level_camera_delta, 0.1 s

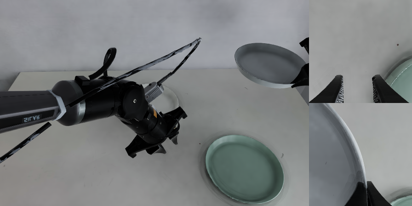R 326 340 397, -20 88 43, 36 48 -80, 3. L 25 437 296, 39 90 18, 80 -43 43, 29. Camera 509, -1 71 70, 100 1 0

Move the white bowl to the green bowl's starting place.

R500500500500500500497 L466484531503474497501
